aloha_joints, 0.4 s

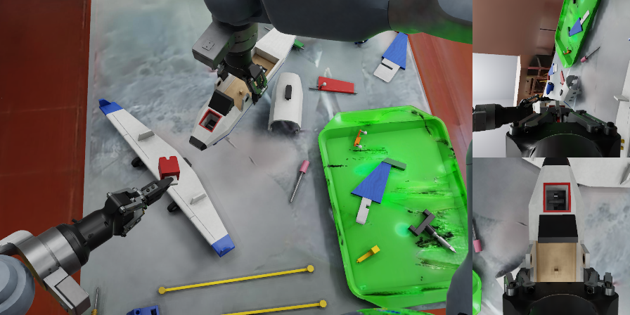R joints -127 -68 78 73 32 -4 -67, 566 -155 121, -1 -5 -100, 84 54 -3, 72. L joints 0 -11 53 -121 23 -24 0, 401 48 206, 34 -89 -30, -14 27 -95, 6. Camera 113 41 900, 38 -16 -91, -38 -92 0
[-0.001, -0.194, 0.924, -2.112, 0.394, -0.414, 0.007, 0.06, -2.225, -1.192, 1.360, 1.267, 0.554, -0.062, -1.172, 0.70]

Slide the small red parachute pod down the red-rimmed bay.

[0.070, -0.337, 0.821, -2.140, -0.224, -0.094, 0.073, 0.00, -2.220, -1.200, 1.340, 1.266, 0.568, -0.055, -1.164, 0.30]
